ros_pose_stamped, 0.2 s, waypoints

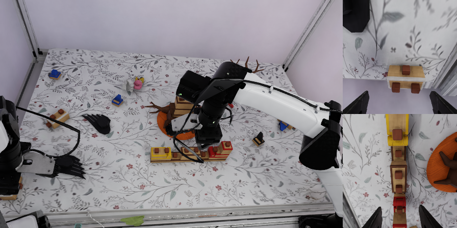R 253 -10 111, -1 -1 -100, 100 1 -1, 53. L 170 497 64, 4 24 -97, -100 -1 -4, 85. Camera -122 206 699, 62 -18 -77, -10 -98 15
right_pose: {position: {x: 0.2529, y: -0.0098, z: 0.1105}, orientation: {x: 0.704, y: 0.710, z: -0.008, w: 0.002}}
right_gripper: {position: 0.0526}
left_pose: {position: {x: 0.1698, y: 0.4974, z: 0.0641}, orientation: {x: -0.706, y: 0.698, z: 0.072, w: 0.098}}
left_gripper: {position: 0.0850}

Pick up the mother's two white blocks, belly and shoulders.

right_pose: {position: {x: 0.2529, y: -0.0098, z: 0.1105}, orientation: {x: 0.705, y: 0.709, z: -0.008, w: 0.002}}
right_gripper: {position: 0.0534}
left_pose: {position: {x: 0.1608, y: 0.5002, z: 0.0616}, orientation: {x: -0.700, y: 0.702, z: 0.092, w: 0.092}}
left_gripper: {position: 0.0851}
